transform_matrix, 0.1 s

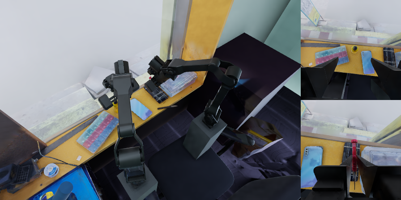R 357 -136 102, 53 -1 -85, 12 -99 9, 9. L 317 132 214, 51 3 -86, 7 -100 1, 86. Camera -184 313 903, 46 -35 -82, -60 -80 0
right matrix: 0.838 0.119 0.533 0.357 0.148 -0.989 -0.011 -0.136 0.526 0.088 -0.846 0.102; gripper: 0.009
left matrix: 0.856 0.073 0.512 0.317 0.069 -0.997 0.026 0.132 0.512 0.013 -0.859 0.214; gripper: 0.086

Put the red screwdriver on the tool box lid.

right matrix: 0.735 0.424 0.528 0.352 0.438 -0.893 0.107 -0.198 0.517 0.153 -0.842 0.101; gripper: 0.002
left matrix: 0.925 0.119 0.360 0.301 0.111 -0.993 0.042 0.080 0.363 0.001 -0.932 0.181
